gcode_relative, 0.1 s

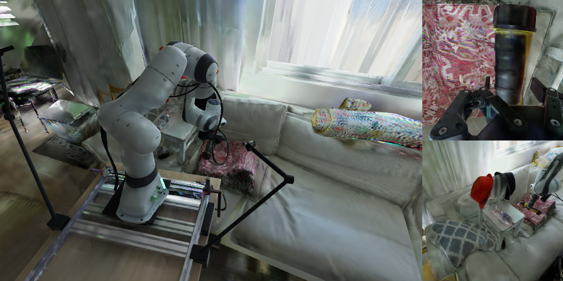R 522 -153 205, 9 11 -99, 1 99 11, 69. Camera -488 -376 1135, 74 16 -65, 21 -98 0

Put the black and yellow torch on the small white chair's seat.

G91 G1 X-7.7 Y16.8 Z16.4 A0.0 B-0.1 C-0.6 S28.2
